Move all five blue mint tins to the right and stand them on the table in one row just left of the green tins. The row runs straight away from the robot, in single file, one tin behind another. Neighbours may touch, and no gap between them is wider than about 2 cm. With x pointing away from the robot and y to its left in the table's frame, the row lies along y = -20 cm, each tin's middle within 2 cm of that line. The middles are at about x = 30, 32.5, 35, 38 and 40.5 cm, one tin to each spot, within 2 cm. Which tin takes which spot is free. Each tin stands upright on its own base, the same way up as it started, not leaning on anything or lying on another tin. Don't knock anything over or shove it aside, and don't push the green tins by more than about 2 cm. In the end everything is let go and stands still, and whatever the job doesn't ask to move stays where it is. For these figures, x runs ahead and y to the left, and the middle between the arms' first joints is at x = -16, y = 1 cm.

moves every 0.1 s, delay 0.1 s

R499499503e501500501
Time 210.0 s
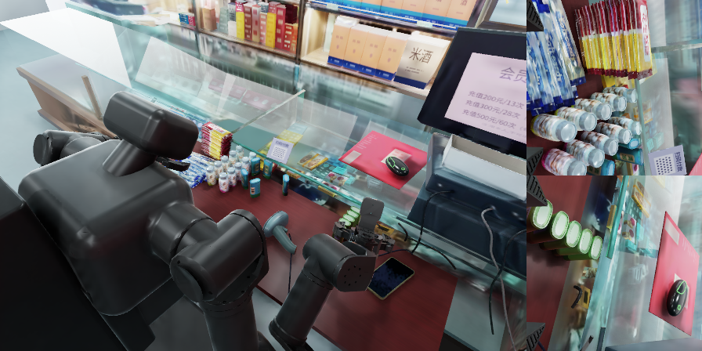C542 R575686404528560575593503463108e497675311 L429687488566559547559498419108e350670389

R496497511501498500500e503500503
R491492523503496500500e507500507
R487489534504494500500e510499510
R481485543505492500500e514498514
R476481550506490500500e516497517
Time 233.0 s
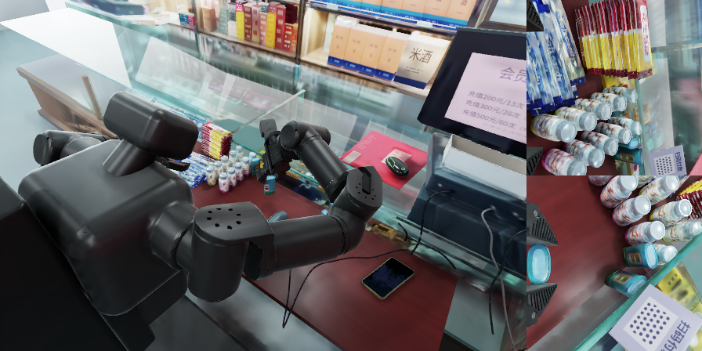C542 R508686460492588546598500518040e544621360 L429687488566559547559498419108e350670389

R556483471500532501490
R556483472500533501490
R556483471500532500490
R557482470500531500490
R555487470500526500490
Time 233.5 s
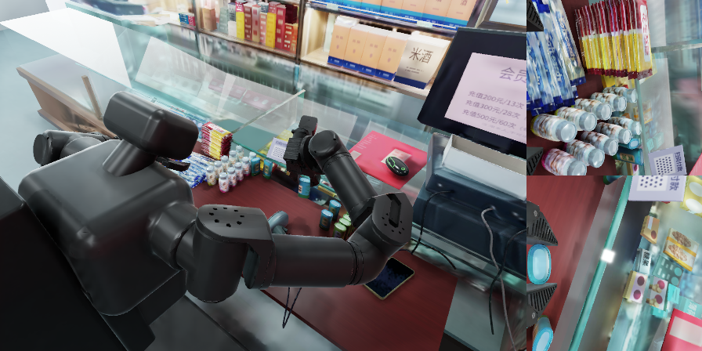C542 R538676446519588543591500459040e551622343 L429687488566559547559498419108e350670389

R552491471500522500490
R537500477500513500490
R523506483500505500490
R510507491e502494490
R504503497e502495496
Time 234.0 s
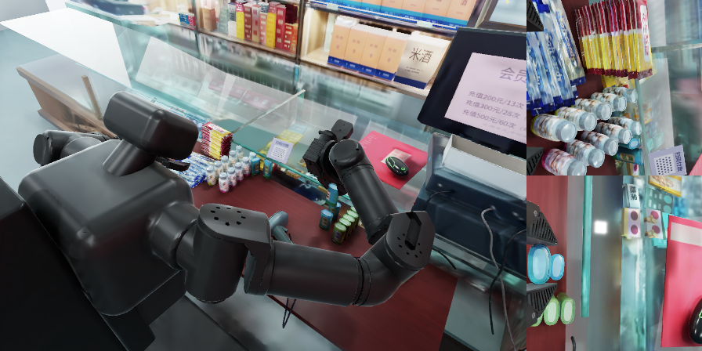C542 R558674434530588537578500437040e554620331 L429687488566559547559498419108e350670389

hold
hold
hold
R499510500
R500519500
R499530498
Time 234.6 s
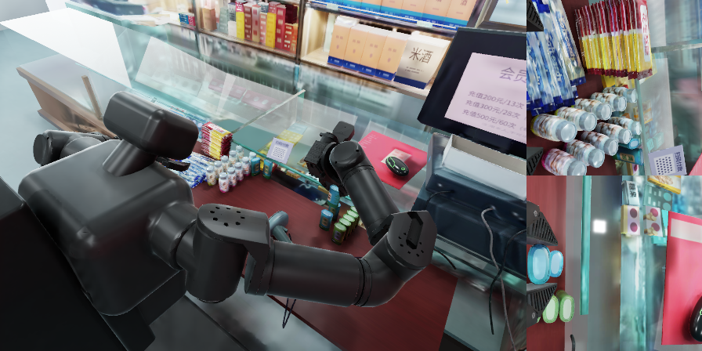C542 R559676434530588537578500437040e554620330 L429687488566559547559498419108e350670389

R499534498
R499536497
R499535498
R498530499
R498525499
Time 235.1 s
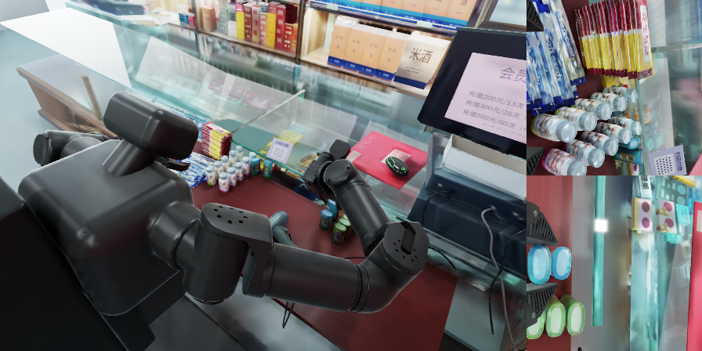C542 R559691434530588537578500437040e553625329 L429687488566559547559498419108e350670389

R499517499
R499512499
R500507500500501501514
R499505500500501501511
R499503500500500500508
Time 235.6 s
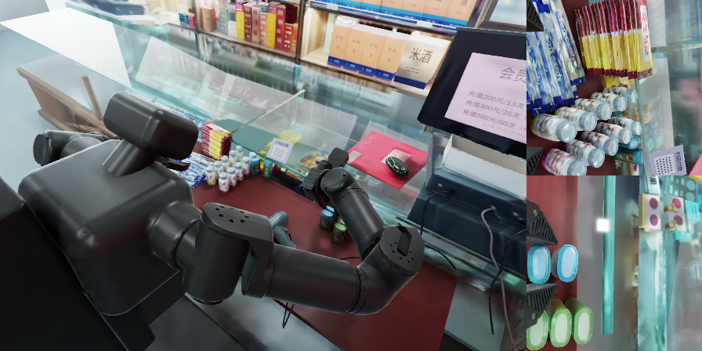C542 R559697434530588537577500436045e552627329 L429687488566559547559498419108e350670389

R499502500
R499502500
R499502500
R499502500
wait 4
R499490498
R497481496
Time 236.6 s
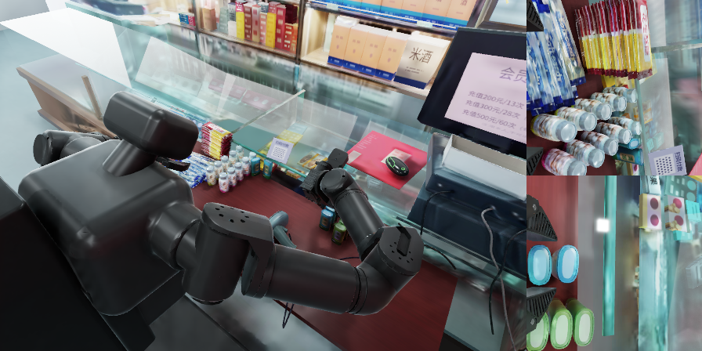C542 R558697434530588536577500437049e552628330 L429687488566559547559498419108e350670389

R490470502
R483467508502499500500
R468475527504498500500
R458485539505498499500
R448496547506496499500
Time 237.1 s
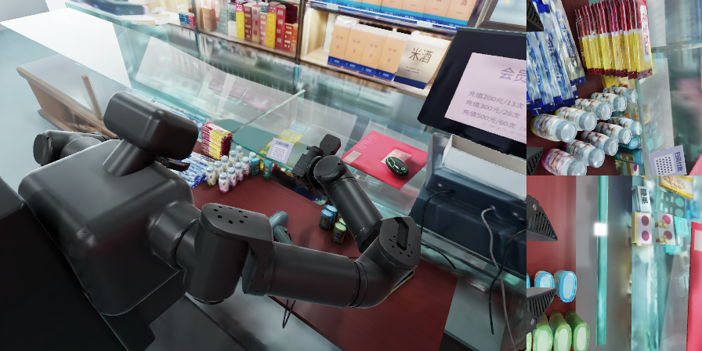C542 R549686439530587539578501437049e551627335 L429687488566559547559498419108e350670389

R449501548507496499500
R448504548506497499500
R449505547506497499500
R448504548506497499500e474507543
R449505547506497500500e471505542
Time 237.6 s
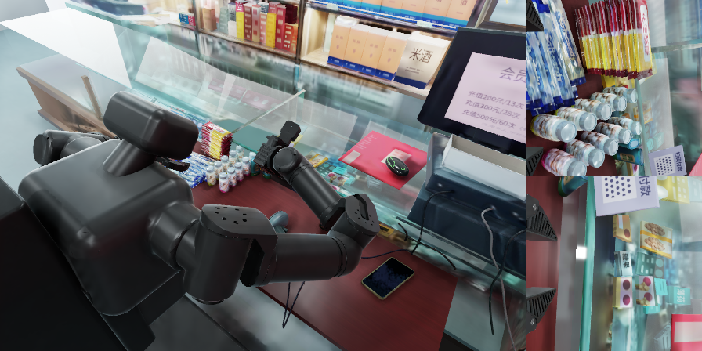C542 R523686465530581551581507442049e541634357 L429687488566559547559498419108e350670389

R452501546506497499500
R457501542504498499500
R468500531
R479499521
R492498511
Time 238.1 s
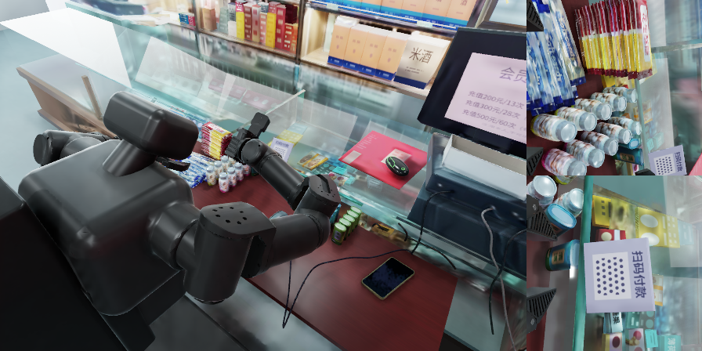C542 R502688484528577557583510446049e527636374 L429687488566559547559498419108e350670389

R498498504
R502499501
R502499501
R502499501
R501499500
hold
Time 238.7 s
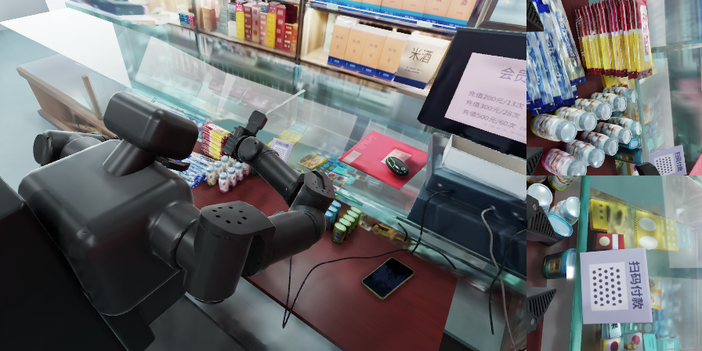C542 R501688486528577557583510446049e524635377 L429687488566559547559498419108e350670389

hold
R503505505501500500500
R506510509
R508518512
R507521515
R506519512
R504515508
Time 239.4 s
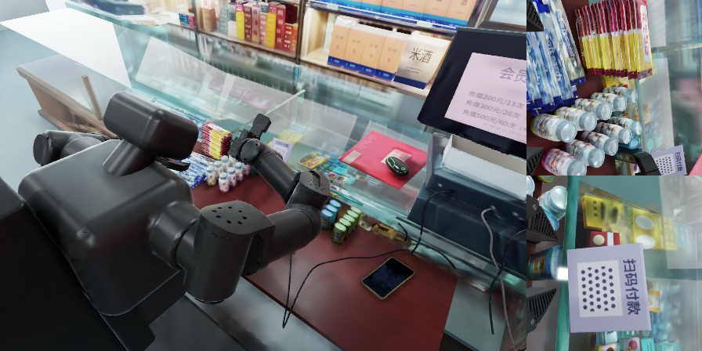C542 R504694492528576558583511446049e522636378 L429687488566559547559498419108e350670389

R502510506
R501508504
R500505502500500500481
R499502500500500500481
R499501499500500500486
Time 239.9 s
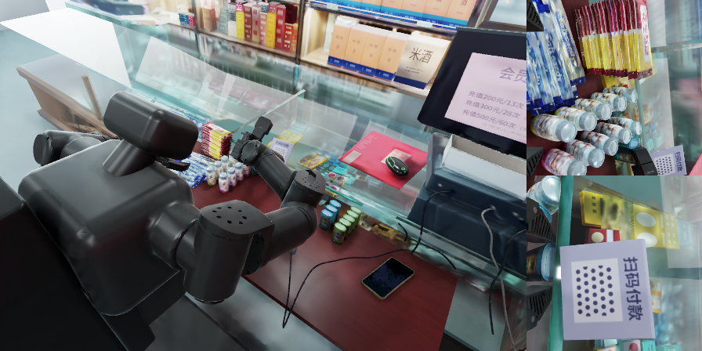C542 R506697495529576558583510446043e520636380 L429687488566559547559498419108e350670389

R499501499500500500491
R499501500500500500491
R499501500500500500491
R497500498
R494498496501500500490e504498498
R493496492504499498490e508501494
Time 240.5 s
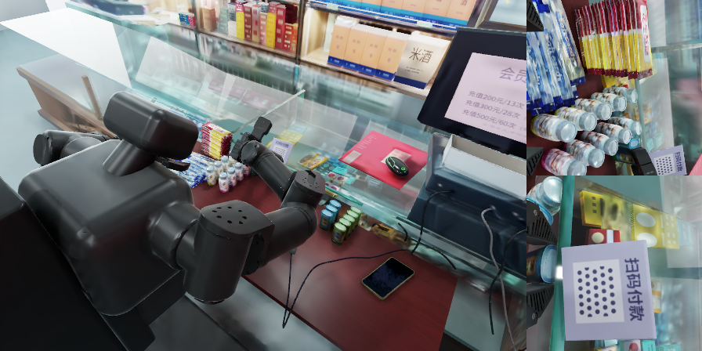C542 R505697494529576559583511445041e520636379 L429687488566559547559498419108e350670389

R495494489505499495490
R497492488506500494490
R496489490507500495490
R498494494504499497490
R499499497
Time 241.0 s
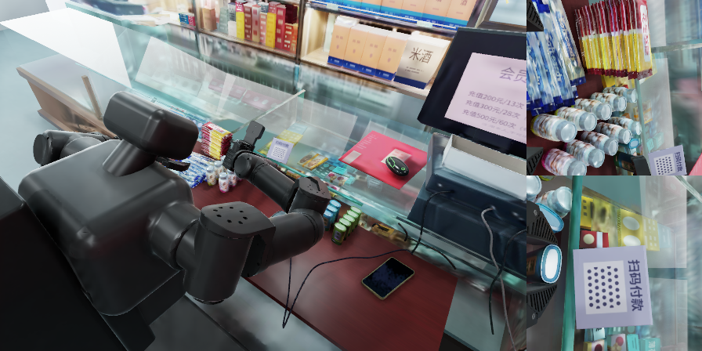C542 R503693490535567566584509447041e524638375 L429687488566559547559498419108e350670389

R500499500
hold
hold
R505498491
R510498481
R521497464
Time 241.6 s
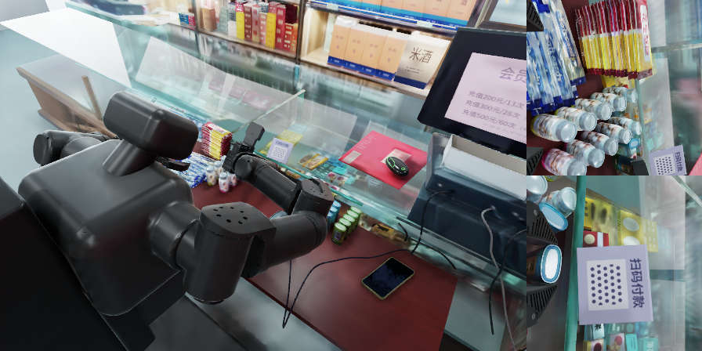C542 R504692487534566566585509447041e527638372 L429687488566559547559498419108e350670389

R526496451
R532495442499500499490
R533495439
R533495438
R533495437499499499490
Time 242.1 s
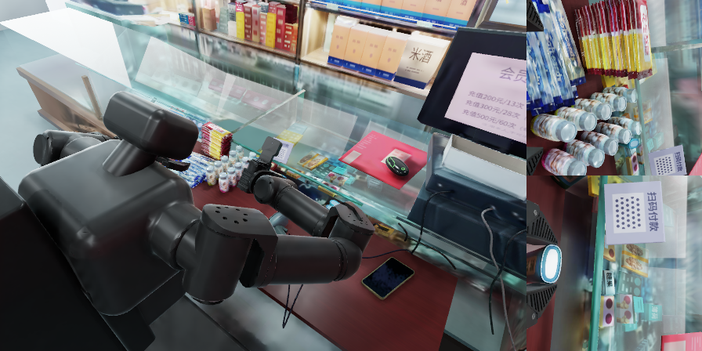C542 R518690461535566566585508447041e543636349 L429687488566559547559498419108e350670389

R533495438
R535495438499500499490
R538498442
R542499446499500499490
R541507461
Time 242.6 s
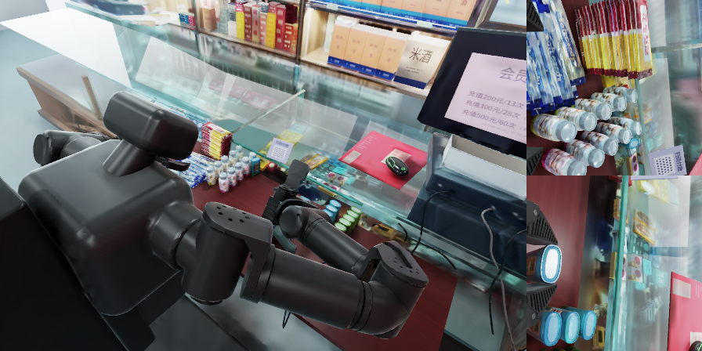C542 R536687431535566566586506449041e552626317 L429687488566559547559498419108e350670389

R537515475
R523521488
R514523495
R504518500
R501513501
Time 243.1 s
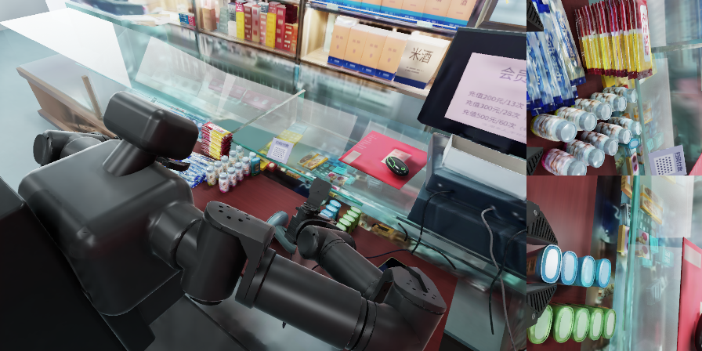C542 R549695422536567566586505448041e551621304 L429687488566559547559498419108e350670389

R500507501500500500514
R499504500500500500510
R500501500500500500507
R500501500
hold
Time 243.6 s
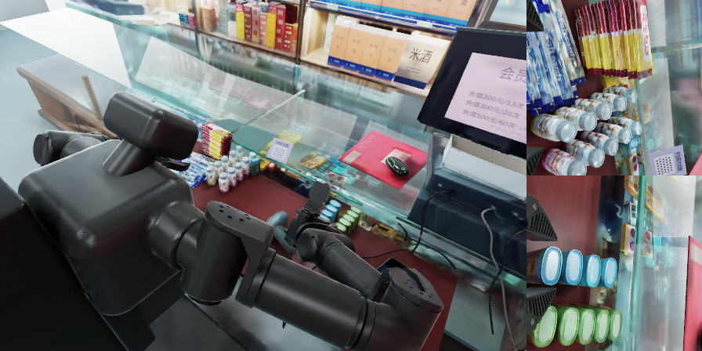C542 R549697422536566566586505448050e551622304 L429687488566559547559498419108e350670389

hold
R498492498
R497482496
R494469500501498499500
R490463504502496499500
R480471520503493498500
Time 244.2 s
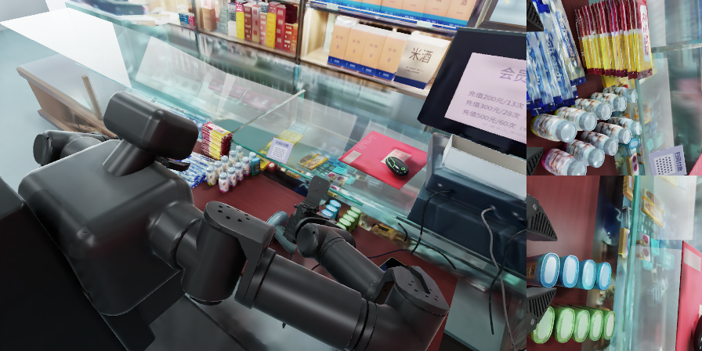C542 R546690421534567566587505450050e551620304 L429687488566559547559498419108e350670389

R473482534504491497500
R463497548506485497495
R462507555507482496495
R460514556507480497500
R459514555508479497500
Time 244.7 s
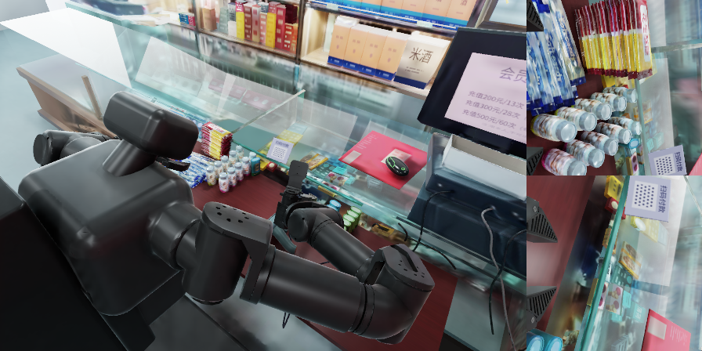C542 R530686443519558579596504474046e552625317 L429687488566559547559498419108e350670389

R461515554508479497500
R460515554508479498500
R462514555508480499500
R462514555508481500500
R464511553506485500500e476522544
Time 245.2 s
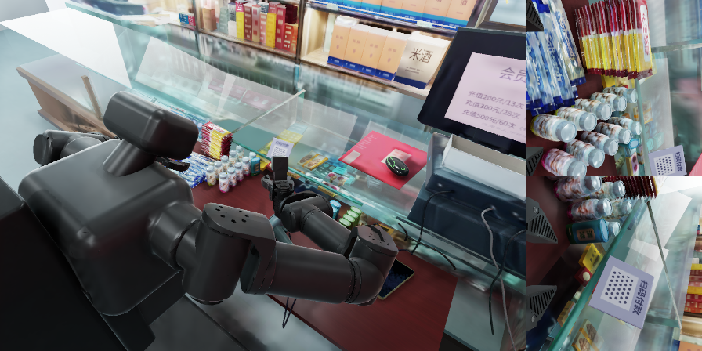C542 R508692472487544589599501514045e547635338 L429687488566559547559498419108e350670389

R466509550505488500500e473519543
R475503538504493501500
R485502525502497500500
R493500512
R498498504
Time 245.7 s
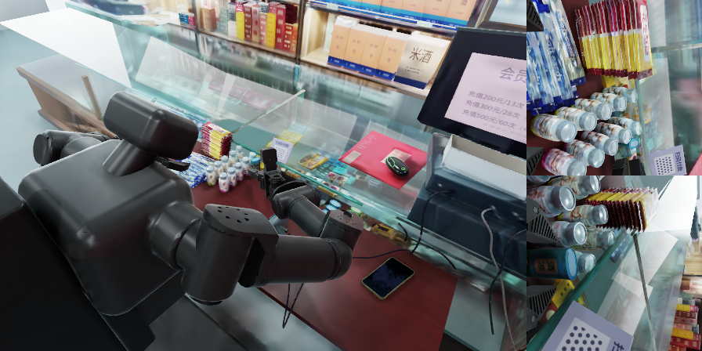C542 R495695491472538588595500530045e538642355 L429687488566559547559498419108e350670389

R502498501
R502498501
R502498501
R502498501
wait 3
R500501503
R499502506
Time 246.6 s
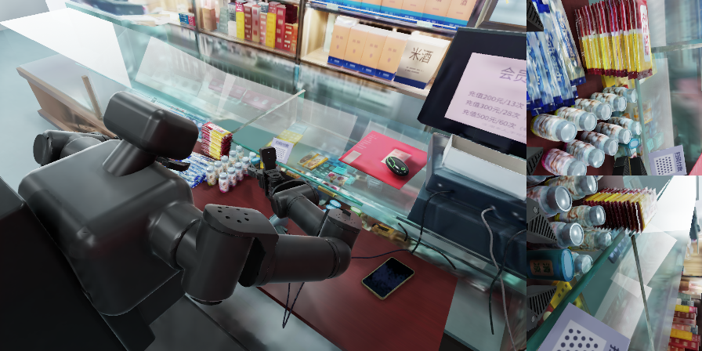C542 R495695492472538588595500530045e537642356 L429687488566559547559498419108e350670389

R497502506
R496502506
R496503506
R495502506
R495503506
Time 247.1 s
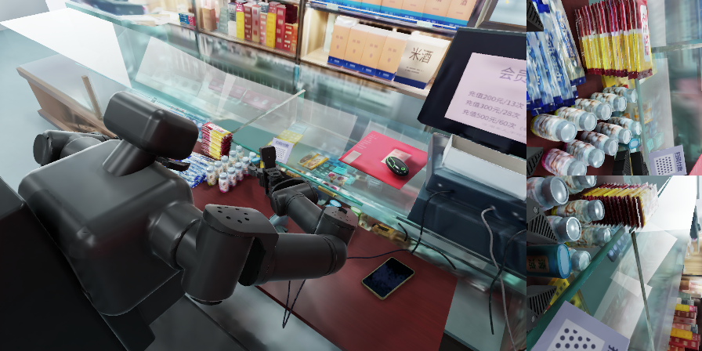C542 R495696495473538589595499530045e535642358 L429687488566559547559498419108e350670389

R496503506
R496503504
R496503505
R495504506
R496503503
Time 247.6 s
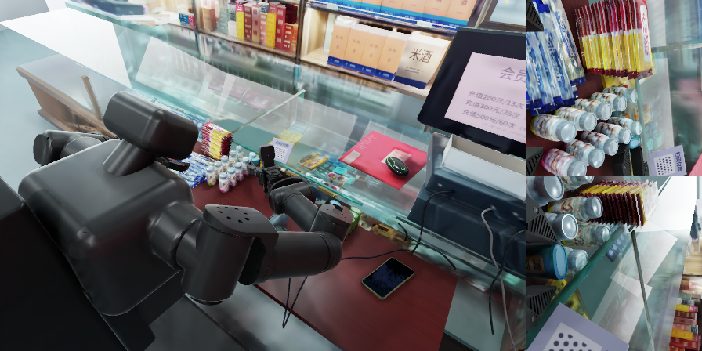C542 R494697498473538589595499530045e533643361 L429687488566559547559498419108e350670389

R496503502
R497503503
R496502502
R497501500
R497501499
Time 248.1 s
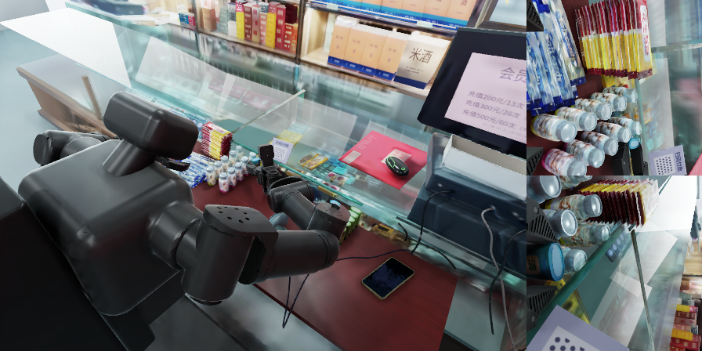C542 R493698499473538589595499530045e532643362 L429687488566559547559498419108e350670389

R497501499
R498501499
R498501500
hold
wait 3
R500500500500500500486
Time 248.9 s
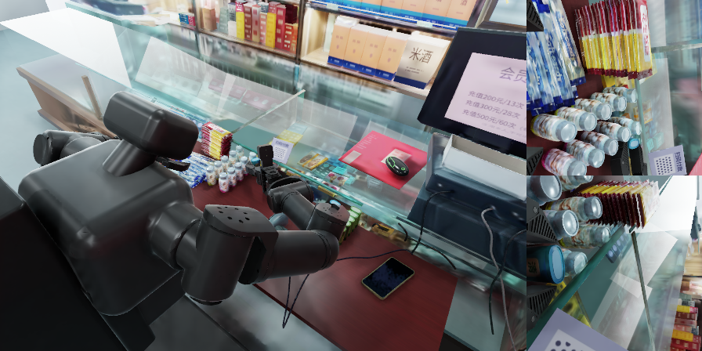C542 R492698499472538588595500530045e531644362 L429687488566559547559498419108e350670389

R500500500500500500486
R500500500500500500489
R500500500500500500492
R500500500500500500492
R500500500500500500492
R501499498
R501497496
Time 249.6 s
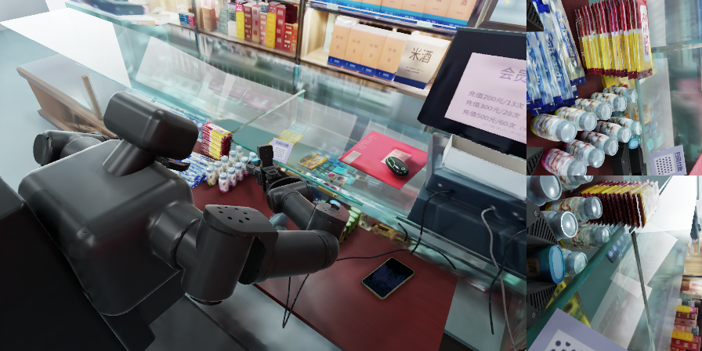C542 R492698499472538588595500530040e532644362 L429687488566559547559498419108e350670389

R503495491
R505492488
R508488483
R508485478
R506490486
